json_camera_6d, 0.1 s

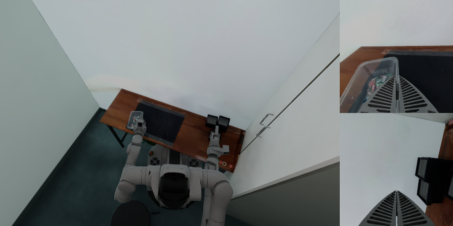R 349 107 1310, 26 -74 61, 6 65 76, 0. L -242 57 1530, -2 -48 88, 98 15 11, 2. Camera 1397, -1 -52 -85
{"right": {"position": [0.349, 0.107, 1.310], "rotation": [0.963, 0.161, -0.215, 0.062, 0.648, 0.760], "gripper": 0.000}, "left": {"position": [-0.242, 0.057, 1.530], "rotation": [0.186, -0.863, -0.470, 0.982, 0.151, 0.111], "gripper": 0.002}}

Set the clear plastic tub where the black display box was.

{"right": {"position": [0.349, 0.107, 1.311], "rotation": [0.963, 0.161, -0.215, 0.062, 0.647, 0.760], "gripper": 0.000}, "left": {"position": [-0.217, 0.066, 1.523], "rotation": [0.227, -0.849, -0.477, 0.973, 0.214, 0.082], "gripper": 0.000}}
